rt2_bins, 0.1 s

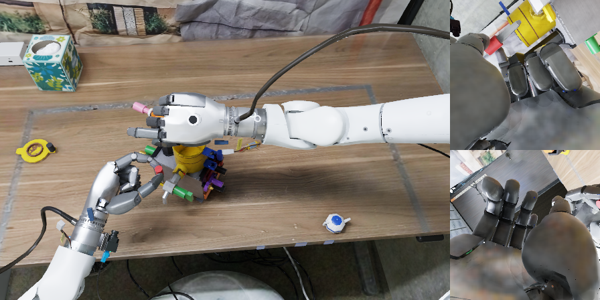R 450 111 286, -6 76 -64, -3 64 77, 40, tips -71 138 237, -72 190 235, -92 134 186, -105 129 163, -107 127 139. L 411 98 211, 25 -96 -16, 96 26 -5, 12, tips -67 150 216, -67 174 217, -36 153 135, -15 153 131, 1 157 123. Camera 23 -17 876, 55 -3 -84, -5 -100 0

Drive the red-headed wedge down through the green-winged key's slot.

0 128 125 126 131 130 126 143 128 128 128 128 128 128 128 128 128 128 128 128 128 128 128 129 128 126 128 128 128 255 128 128 128 128 128 128 128 128 128 128 128 128 128 128 128
